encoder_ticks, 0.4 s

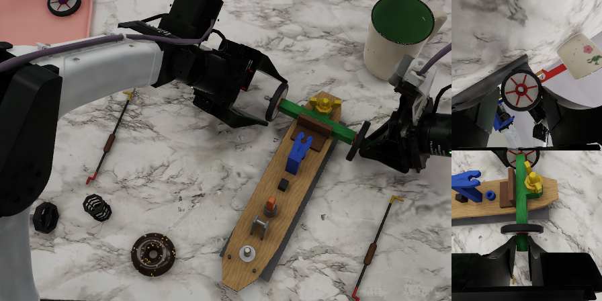R joints 3 88 37 -3 -53 -39, 301 -178 67, 34 80 -49, 88 -46 -14, 18. L joints -29 122 81 -19 29 -90, 381 -21 65, 16 -64 -75, 77 -40 50, 67. Camera 1 -1 697, 41 6 -91, 4 -100 -5
2077,3049,2464,2018,1450,1606,18,1716,3434,2974,1828,2382,1027,67

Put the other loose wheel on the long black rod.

2078,3046,2460,2020,1451,1611,5,1718,3432,2972,1829,2383,1028,86
